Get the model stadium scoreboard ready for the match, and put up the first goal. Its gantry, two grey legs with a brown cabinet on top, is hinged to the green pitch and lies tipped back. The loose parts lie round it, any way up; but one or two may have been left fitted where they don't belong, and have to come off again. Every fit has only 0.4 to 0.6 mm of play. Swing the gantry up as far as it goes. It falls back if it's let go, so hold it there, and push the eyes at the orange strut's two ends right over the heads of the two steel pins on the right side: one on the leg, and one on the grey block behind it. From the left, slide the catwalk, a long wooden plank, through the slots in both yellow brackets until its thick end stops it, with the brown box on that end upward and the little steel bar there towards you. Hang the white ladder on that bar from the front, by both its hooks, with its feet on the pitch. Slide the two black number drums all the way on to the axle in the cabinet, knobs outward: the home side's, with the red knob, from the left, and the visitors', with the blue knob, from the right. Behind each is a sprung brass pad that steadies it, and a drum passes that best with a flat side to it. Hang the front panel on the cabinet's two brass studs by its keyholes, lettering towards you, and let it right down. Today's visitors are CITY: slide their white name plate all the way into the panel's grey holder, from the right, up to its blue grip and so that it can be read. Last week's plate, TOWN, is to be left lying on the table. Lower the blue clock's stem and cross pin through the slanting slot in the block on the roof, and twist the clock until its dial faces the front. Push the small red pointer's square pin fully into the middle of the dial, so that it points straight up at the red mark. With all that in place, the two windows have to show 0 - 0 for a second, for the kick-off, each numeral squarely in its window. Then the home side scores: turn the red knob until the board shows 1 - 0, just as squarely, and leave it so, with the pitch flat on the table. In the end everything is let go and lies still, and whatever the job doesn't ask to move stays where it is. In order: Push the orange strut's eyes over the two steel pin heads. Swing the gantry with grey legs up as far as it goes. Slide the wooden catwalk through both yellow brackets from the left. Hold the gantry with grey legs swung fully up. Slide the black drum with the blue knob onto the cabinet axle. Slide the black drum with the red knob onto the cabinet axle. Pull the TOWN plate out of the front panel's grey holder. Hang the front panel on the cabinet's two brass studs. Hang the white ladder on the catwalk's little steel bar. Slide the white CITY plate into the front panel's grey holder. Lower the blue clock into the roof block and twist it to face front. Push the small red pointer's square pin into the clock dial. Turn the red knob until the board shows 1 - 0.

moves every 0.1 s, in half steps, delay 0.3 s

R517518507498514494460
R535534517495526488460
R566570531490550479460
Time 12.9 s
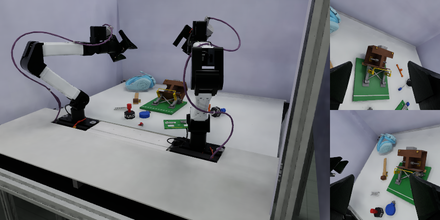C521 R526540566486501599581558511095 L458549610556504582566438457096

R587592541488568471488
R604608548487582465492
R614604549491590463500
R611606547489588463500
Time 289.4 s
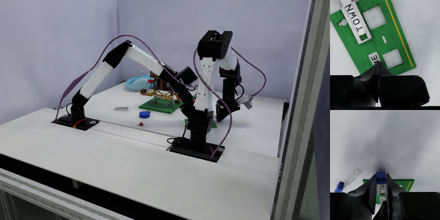C521 R571623551504600502504502400015 L541623544562575476465499406000

R508496505 L478522504501498512500
R506498504 L478522502501498512500
R506498502 L478522502501498512500
R504498502 L476522504501498512500
L476522502501498512500
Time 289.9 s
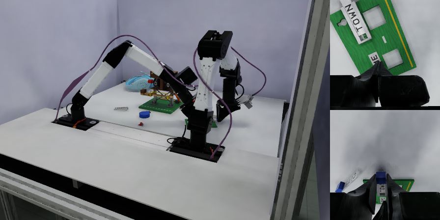C521 R571622551504600502504502400015 L541623544563574476465500406000

L476522502501498512500
L476522502501498514500
L474522502501498514500
R506500502 L474522502501498514500
R510500503 L476522502501498514500
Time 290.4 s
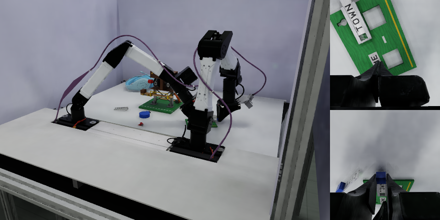C521 R572622551505600502504502400015 L541623545563574476465500406000

R516500503 L476522504501498514500
R520500504 L476520502501498514500
R518502501 L476520502501498512500
R514504501 L476522502501498514500
R512504501 L476522502501498514500
R512506501 L476522502501498514500
R512506501 L474520502501498514500
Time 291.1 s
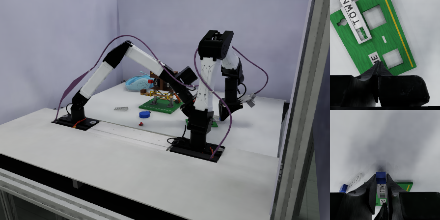C521 R575622551507600502505502400016 L542623545563574477465500406000

R514504501 L474520502501498514500
R510502503 L474520502501498514500
R508502505 L474520502501498514500
R502502504 L474520502501498514500
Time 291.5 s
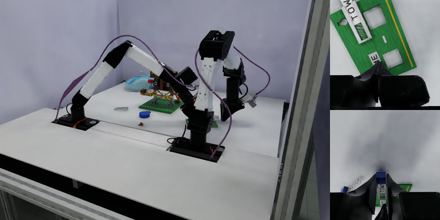C521 R577622551507600502504501400015 L542623545564574477465500406000

R500504504 L474520502501498514500
R498504504 L474520502501500514500
R496504504 L474520502501500514500
R496504504 L474520502501498514500
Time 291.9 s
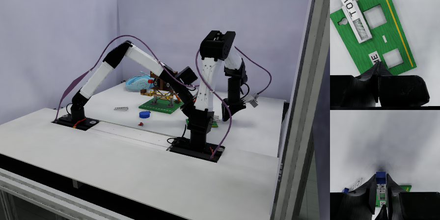C521 R578622551507600502505501400015 L542623545564574477465501406000

R496502504 L474520502501498514500
R496502504 L476520500501498514500
R496500504 L476520500501498514500
R496500504 L476518500501500514500
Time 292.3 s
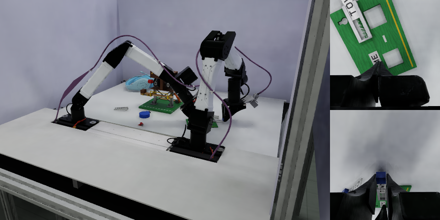C521 R578622551507600501505501400015 L542623545564574477465501406000

R496500504 L476518502501498514500
R496500504 L476518500501498514500
R496500504 L476518500501498512500
R496500504 L476518500501500512500
R500500502 L476520500501498514500
R506500502 L476520500501500514500
R512500503 L476520500501498514500
R516498503 L476518500501498512500
R514500501 L476518500501500512500
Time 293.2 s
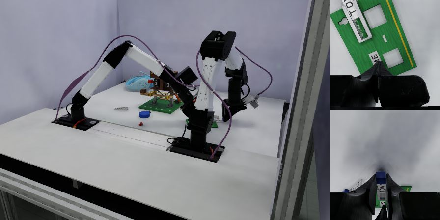C521 R579622551506600502504501400015 L542623545563574477465501406000

R514500501 L476518500499500512500
R512500499 L476518500499500512500
R512500499 L476518500499500512500
R510500497 L476518500499500512500
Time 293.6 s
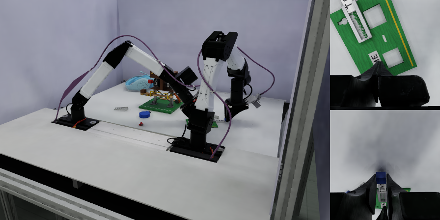C521 R582622552506600503504503400015 L542623545563574477465501406000

R508502497 L476518498499500512500
R507506491494498504500 L476518498499500512500
R505510484492498505500 L476518498499500512500
R505512484491498507500 L476518498499500512500
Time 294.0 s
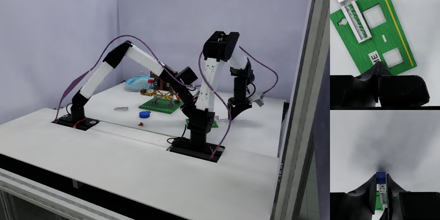C521 R586621553509599505504505400015 L542623545563574477465501406000

R507510483491498507500 L476518498499500512500
R497510482491496507500 L476520498499500512500
R485510481491496509500 L476518500499500512500
R475508482491496509500 L476518500499500512500
